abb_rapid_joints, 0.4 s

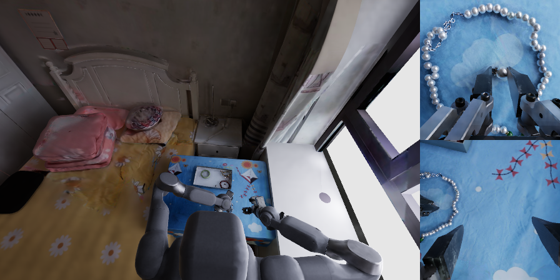R joints 27 8 -88 132 103 -28 37, 379 -233 127, 45 16 -88, 35 -94 0, 78. L joints -17 -81 85 -95 -134 19 -56, 393 -89 12, 22 -13 -97, -50 -87 0, 18. Camera -42 10 1292, 64 4 -76, 9 -100 2
T_ROB_R: MoveAbsJ [26.8,7.6,-88.1,131.6,102.7,-28.2,37.5], vmax, fine, tool0;
T_ROB_R: g_MoveTo 77.8;
T_ROB_L: MoveAbsJ [-17.1,-81.0,85.0,-94.8,-133.7,18.8,-56.3], vmax, fine, tool0;
T_ROB_L: g_MoveTo 17.7;

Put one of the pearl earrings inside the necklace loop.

T_ROB_R: g_MoveTo 78.3;
T_ROB_L: MoveAbsJ [-18.1,-80.5,84.2,-95.9,-134.9,19.2,-57.1], vmax, fine, tool0;
T_ROB_L: g_MoveTo 30.1;
